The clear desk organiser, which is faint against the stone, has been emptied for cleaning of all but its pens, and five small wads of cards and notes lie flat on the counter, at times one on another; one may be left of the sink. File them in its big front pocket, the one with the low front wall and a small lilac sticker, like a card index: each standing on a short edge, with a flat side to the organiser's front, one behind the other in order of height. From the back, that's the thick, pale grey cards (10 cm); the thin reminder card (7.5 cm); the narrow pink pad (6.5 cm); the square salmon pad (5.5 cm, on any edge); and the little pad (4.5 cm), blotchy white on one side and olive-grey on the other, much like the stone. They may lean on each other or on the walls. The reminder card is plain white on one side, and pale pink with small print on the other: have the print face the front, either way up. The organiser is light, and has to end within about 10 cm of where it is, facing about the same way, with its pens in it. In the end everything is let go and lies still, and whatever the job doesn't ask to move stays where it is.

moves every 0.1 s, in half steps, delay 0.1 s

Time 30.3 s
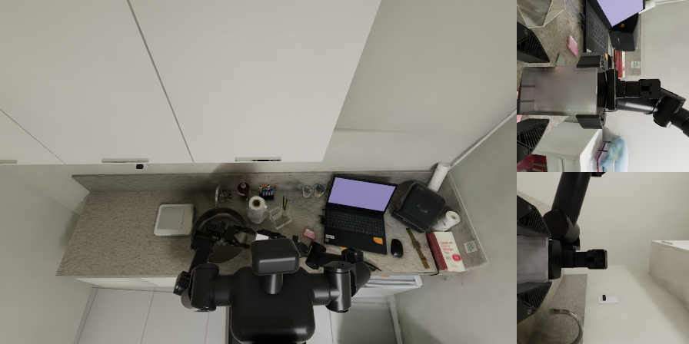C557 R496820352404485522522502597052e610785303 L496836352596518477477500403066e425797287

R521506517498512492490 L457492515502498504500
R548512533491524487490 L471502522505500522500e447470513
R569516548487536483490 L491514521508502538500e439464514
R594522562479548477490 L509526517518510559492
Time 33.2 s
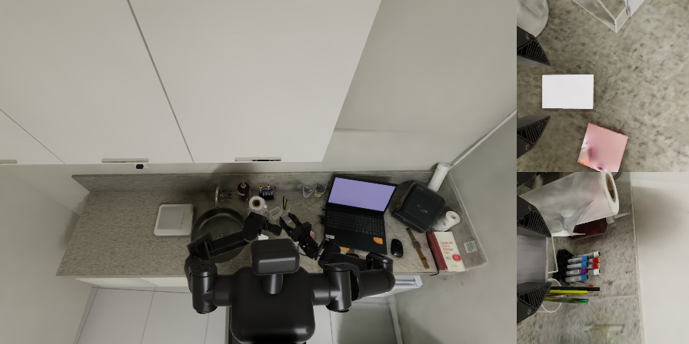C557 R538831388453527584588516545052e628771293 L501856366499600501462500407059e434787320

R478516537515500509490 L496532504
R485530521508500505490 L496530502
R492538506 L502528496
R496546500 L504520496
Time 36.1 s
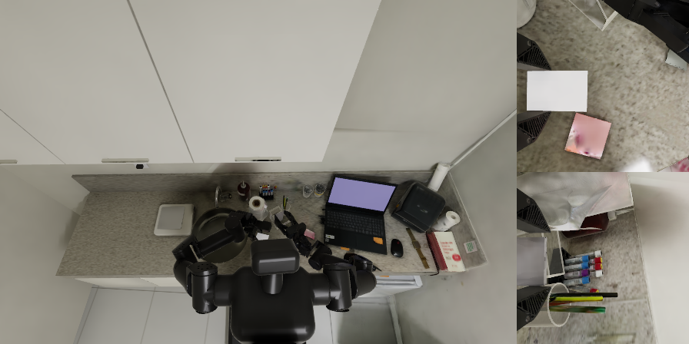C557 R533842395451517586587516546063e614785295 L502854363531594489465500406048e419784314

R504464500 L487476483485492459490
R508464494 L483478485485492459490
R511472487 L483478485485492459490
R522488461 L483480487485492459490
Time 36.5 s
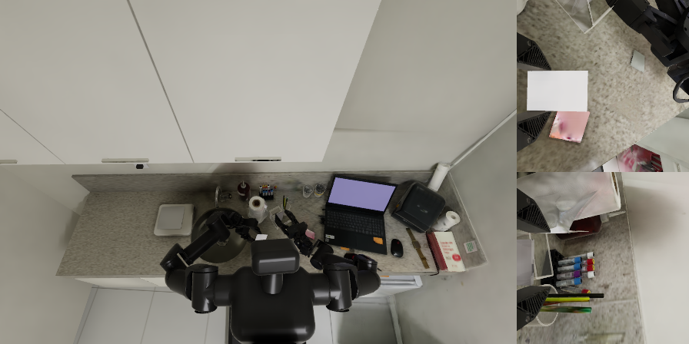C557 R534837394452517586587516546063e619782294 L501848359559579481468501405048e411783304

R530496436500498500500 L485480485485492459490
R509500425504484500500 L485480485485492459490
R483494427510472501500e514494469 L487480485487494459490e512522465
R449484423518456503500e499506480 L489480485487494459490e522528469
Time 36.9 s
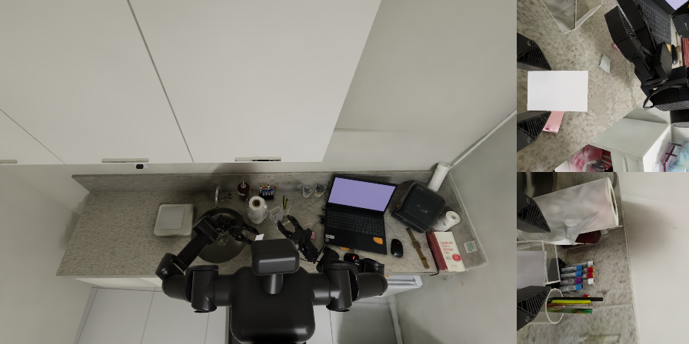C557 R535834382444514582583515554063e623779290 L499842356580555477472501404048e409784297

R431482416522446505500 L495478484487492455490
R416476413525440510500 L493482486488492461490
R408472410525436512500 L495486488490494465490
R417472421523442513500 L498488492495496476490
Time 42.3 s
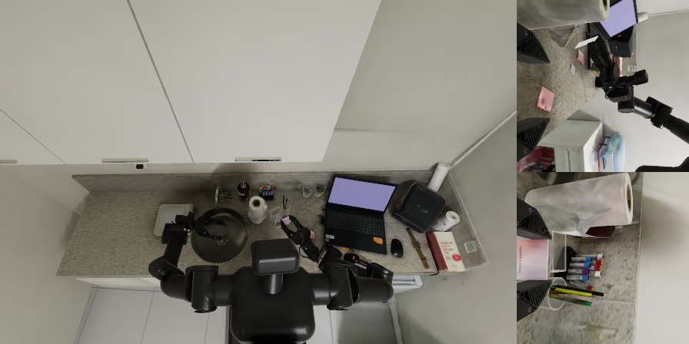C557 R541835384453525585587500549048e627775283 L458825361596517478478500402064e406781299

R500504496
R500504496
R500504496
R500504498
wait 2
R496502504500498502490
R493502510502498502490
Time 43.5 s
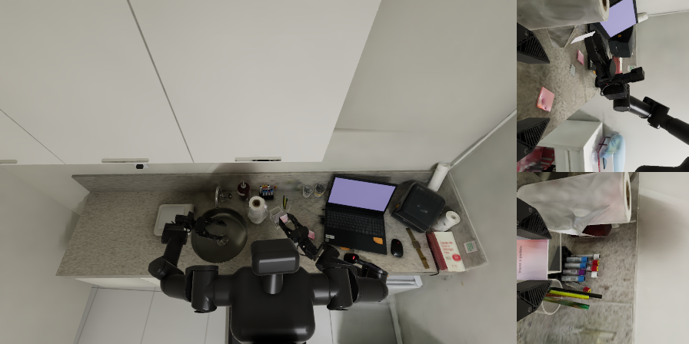C557 R538836388451520585587501549048e622780285 L458825361596517479478500402064e406781299

R493524518
R497530510
R498536506
R496538506
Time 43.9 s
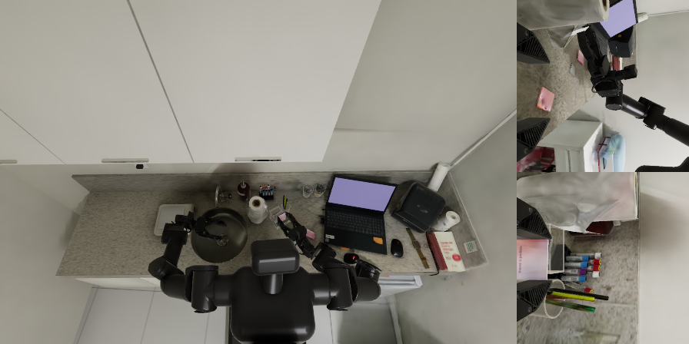C557 R536843392451517586587501549048e616786286 L458825361596517479478500402064e406781299

R495530508
R493522510e474520498
R495510510e482514497
R500504508
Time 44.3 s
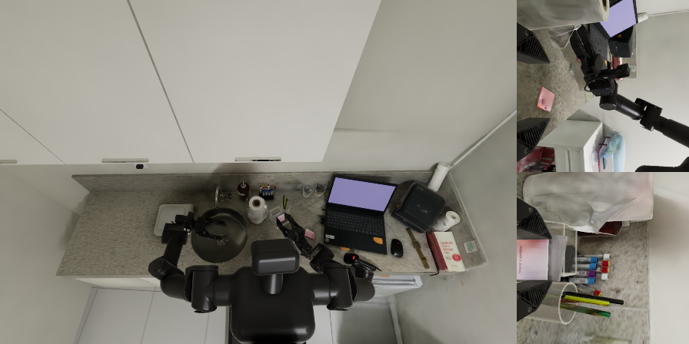C557 R535847393451517585587500550048e612789287 L458825361596517479478500402064e406781299

hold
hold
hold
hold
R500500502500500500514
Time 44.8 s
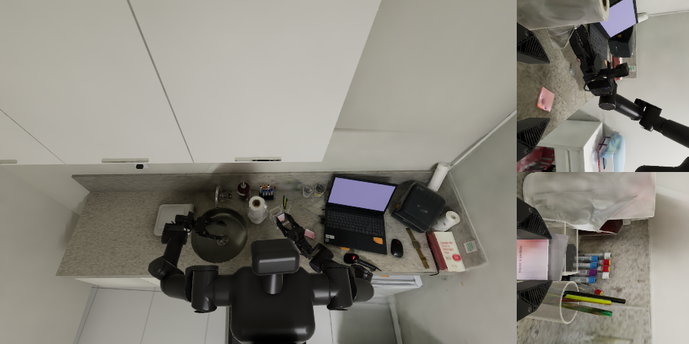C557 R535847393451517586587500549048e611790286 L458825361596517479478500402064e406781299

R500500500500500500514
R500500500500500500512
R500500500500500500505
R500492500
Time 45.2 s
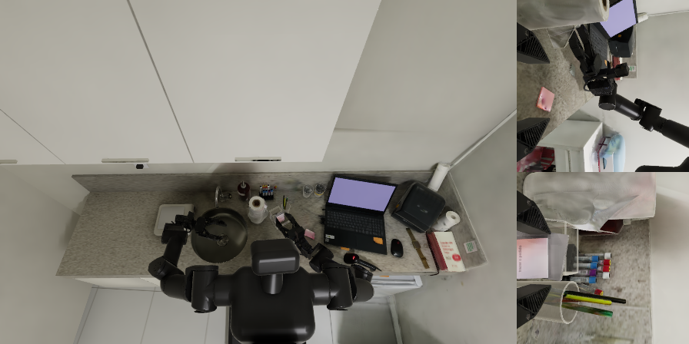C557 R535848393451518586587500550060e611790286 L458825361596517479478500402064e406781299

R500484500
R502470500
R504460498
R511466485
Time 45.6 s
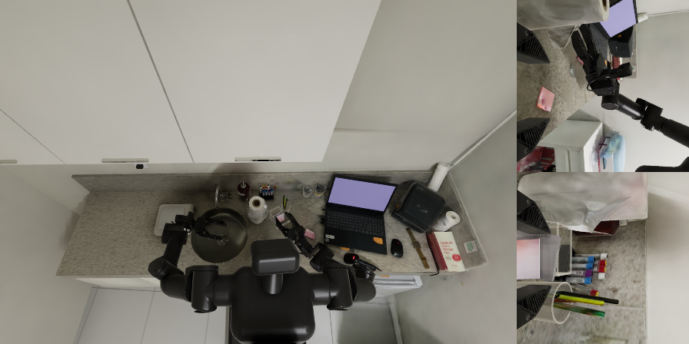C557 R535844393451518585587500550060e613788286 L458825361596517479478500402064e406781299

R516480473
R531498452494498498500
R540504437490496495500
R547516449475488484500
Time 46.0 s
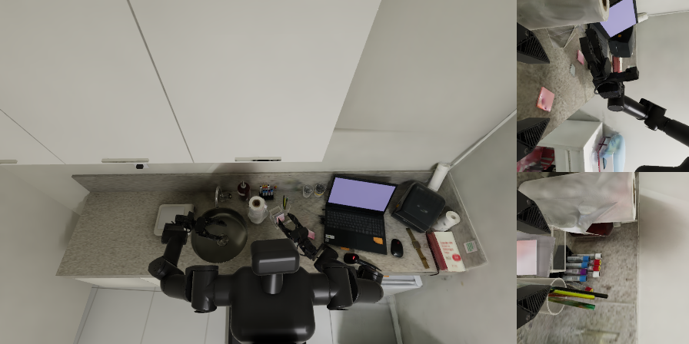C557 R541840386450520584586500551060e622780284 L458825361596517479478500402064e406781299

R544524463460480474500e572412501
R553512479452472463491e572394524
R561510484445468455491
R568504492449466447493
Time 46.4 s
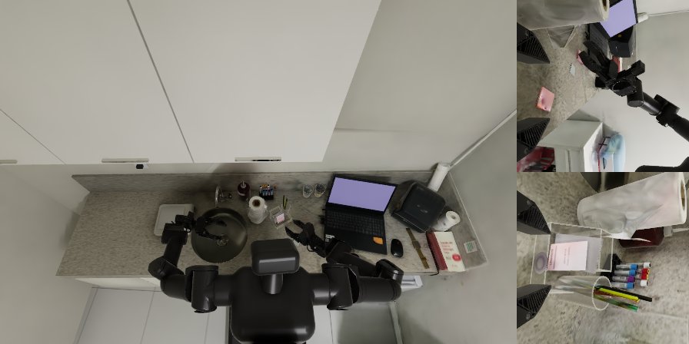C557 R551849377447562558576503565054e633765286 L458825361596517479478500402064e406781299

R560500498457468449500
R537490508474480468500
R537492510474480464500
R553514489461472446500
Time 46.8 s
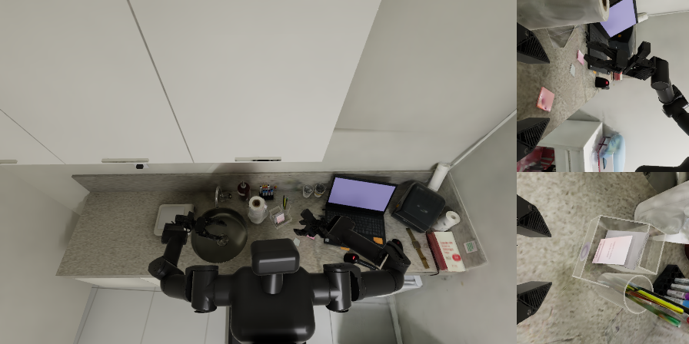C557 R561851374460586532564501576052e634758297 L458825361596517479478500402064e406781299

R550506501464470444500
R540502505473474450500
R528504502482482465500
R518502503489488477500
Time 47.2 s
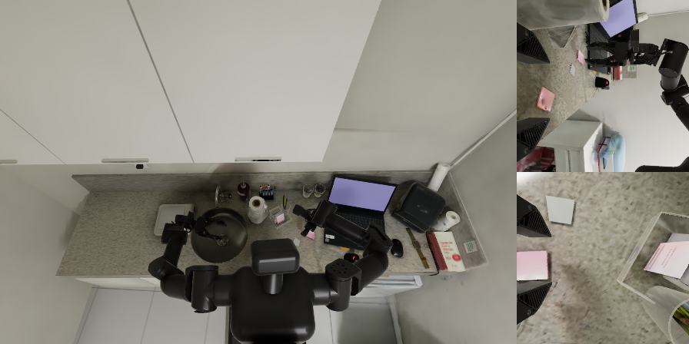C557 R571854371491600504550501587052e624760316 L458825361596517479478500402064e406781299

R512502503495494488500
hold
hold
hold
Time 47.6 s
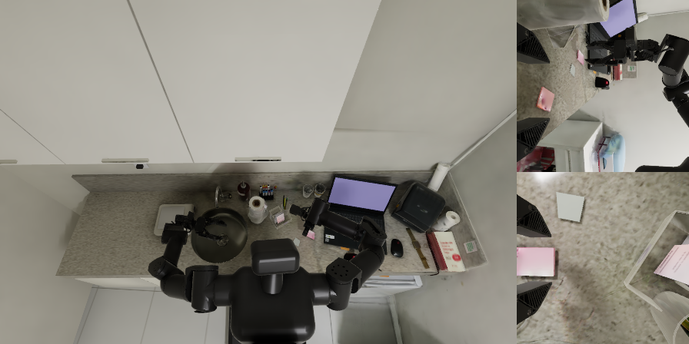C557 R573855371498600500546501589052e621758321 L458825361596517479478500402064e406781299

R502504502
R502506502
R502514500
R502522500502502500500
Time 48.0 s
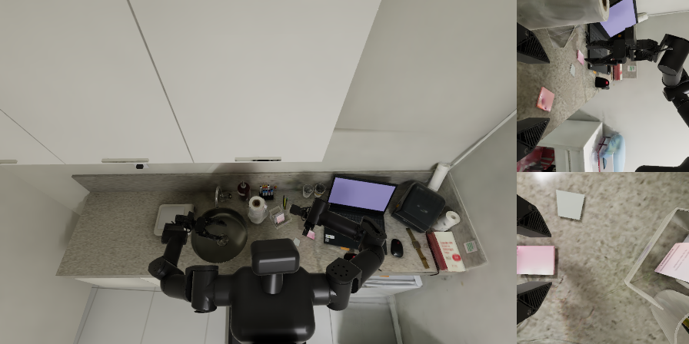C557 R573855372498600500546501589052e621759321 L458825361596517479478500402064e406781299

R502532498
R502538496e492508502
R500534496e492504506
R502528498
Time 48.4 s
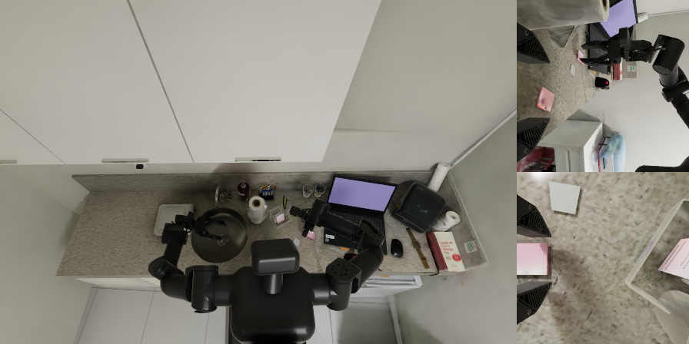C557 R574861372498600501547500588052e620760321 L458825361596517479478500402064e406781299

R500518502
R502512500
R500508496
R500506496
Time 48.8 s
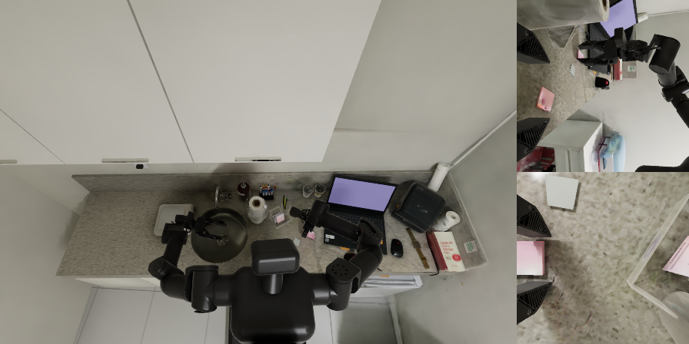C557 R574864372498600501547500588052e619761322 L458825361596517479478500402064e406781299

R500504498500500500473
R500504498500500500473
R500504498500500498479e499492508
R500504498500500498485e499492508
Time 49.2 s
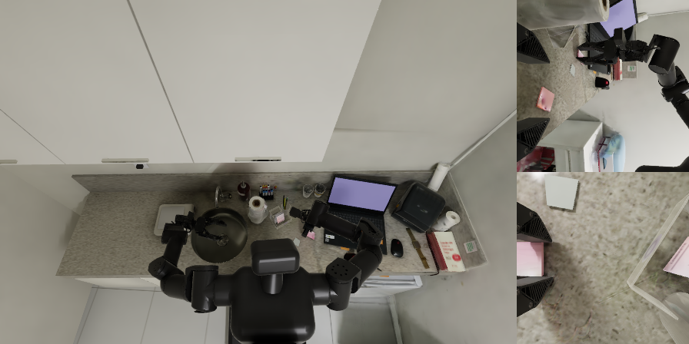C557 R574864372499600501547500588041e619761322 L458825361596517479478500402064e406781299

R500502498498500500486
R500502498500500500486
hold
hold
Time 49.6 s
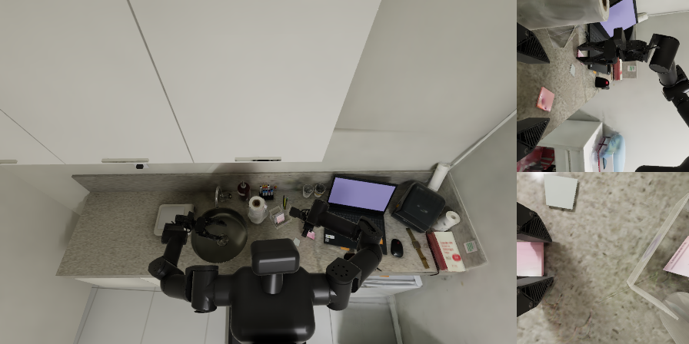C557 R574864372499600501547499588041e619760323 L458825361596517479478500402064e406781299

R502502496
hold
R502498498
R500492498
R498478498500502502490
R496466502
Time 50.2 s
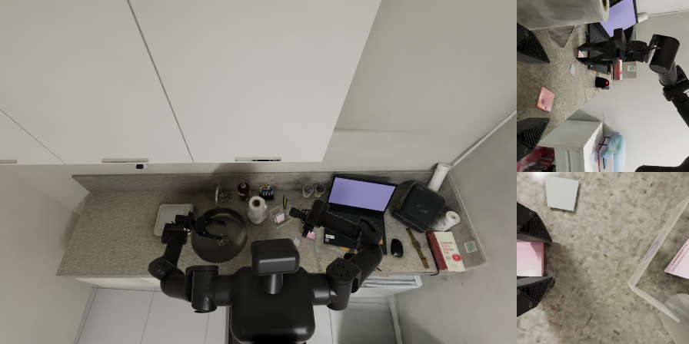C557 R574864371499600501548500588041e620760322 L458825361596517479478500402064e406781299

R485462513509510515490
R473464518516518527490
R465466518525530541490
R451466517531538550490
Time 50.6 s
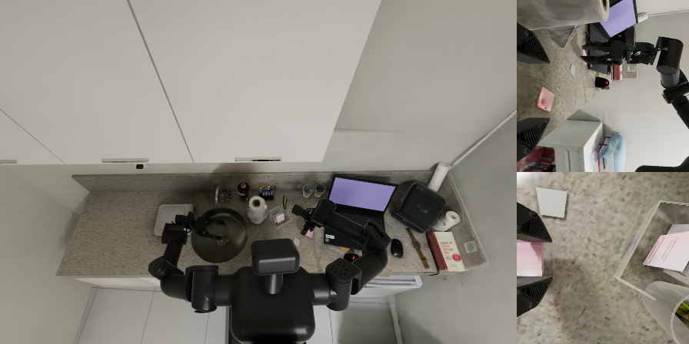C557 R569857374485598509555501583041e625759315 L458825361596517479478500402064e406781299

R455466515533540552490
R455468511533540552490
R452470505535538552490
R452472501535536552490
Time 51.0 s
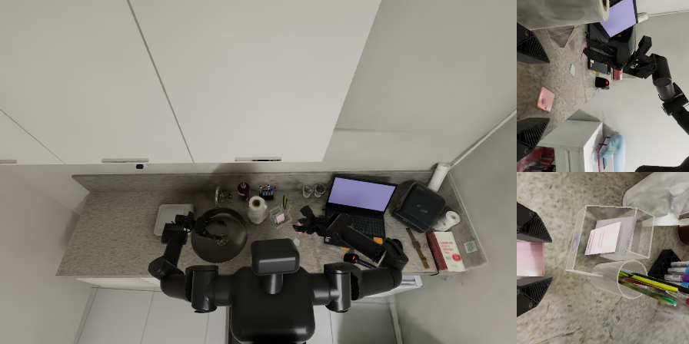C557 R556847381455576547577507563041e634760295 L458825361596517479478500402064e406781299

R450476497535536550490
R450478501537534548490
R448484497535530544490
R454488499532526538490
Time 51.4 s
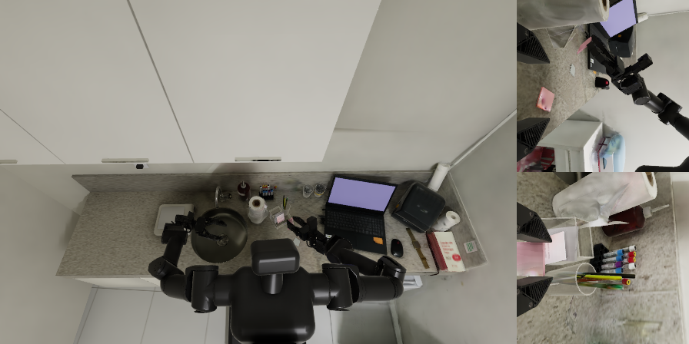C557 R547839384449545573585518549041e633766285 L458825361596517479478500402064e406781299

R468492500524518527490
R480498499513512515490e458552473
R492498504506506506490e479526483
R498496504
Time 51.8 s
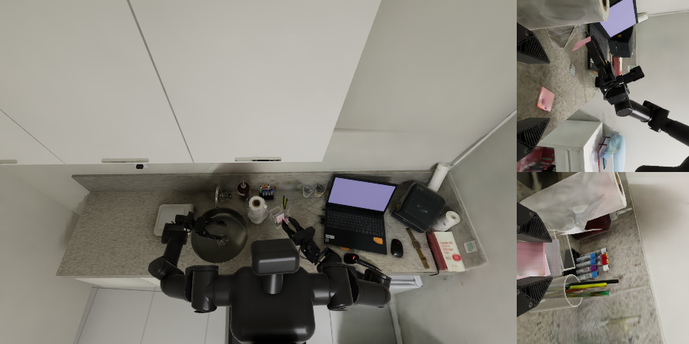C557 R541838383452525584587526542041e624779279 L458825361596517479478500402064e406781299

R502496504
R500494502
R500494502
R500496504
R500496502
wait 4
R496500506502500502490
R495500512504500504490
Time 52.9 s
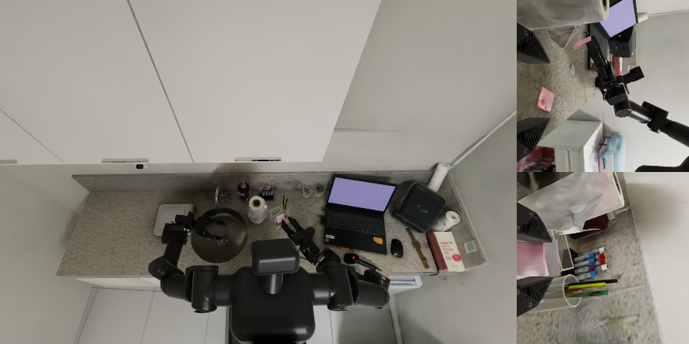C557 R541837384452523585587526542041e622781278 L458825361596517479478500402064e406781299

R487502523508500505490
R482502533512500505490
R486512529508502505490
R491518521506502504490
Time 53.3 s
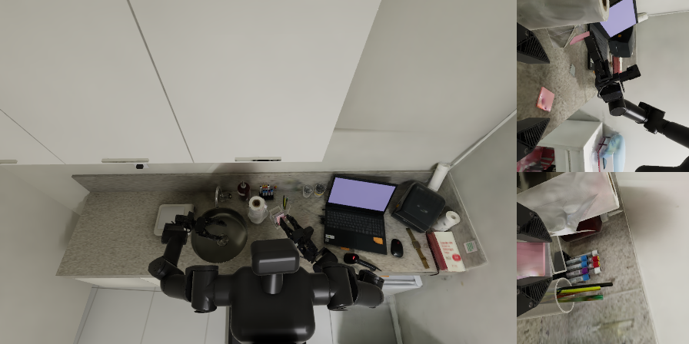C557 R538838388451517586586526544041e618785279 L458825361596517479478500402064e406781299

R497528510
R498534504
R498538504
R496538504
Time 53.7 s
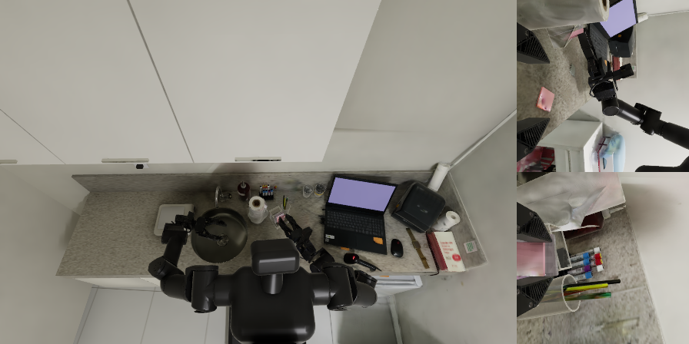C557 R538843390452514586586526544040e612789280 L458825361596517479478500402064e406781299

R494530506
R495524508
R494512506
R496506504
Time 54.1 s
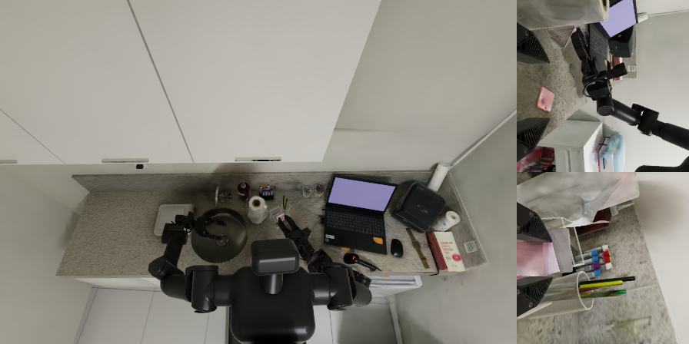C557 R537849391452515586586526544040e608792281 L458825361596517479478500402064e406781299

hold
hold
hold
hold
R498500500498500500516
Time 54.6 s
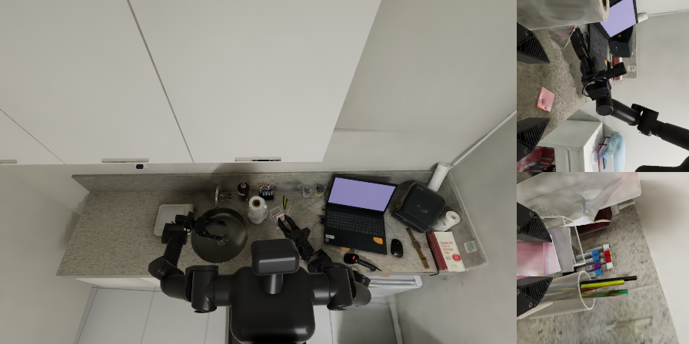C557 R537849391452515586586526544040e607793282 L458825361596517479478500402064e406781299

R500500500498500500516
R502500502500500500513
R502502500500500500505
R500496500
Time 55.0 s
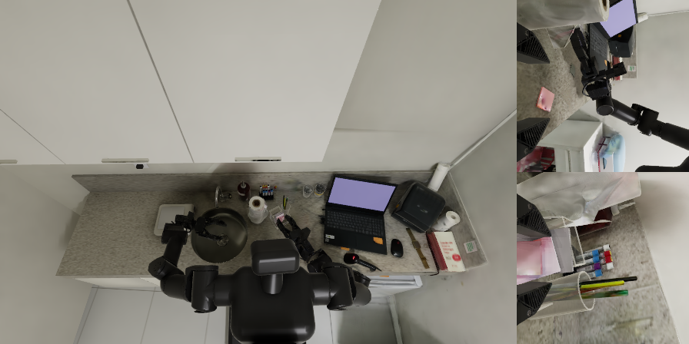C557 R537849391452515586586526544054e608792282 L458825361596517479478500402064e406781299

R500488498
R502478498
R504470496
R509476483
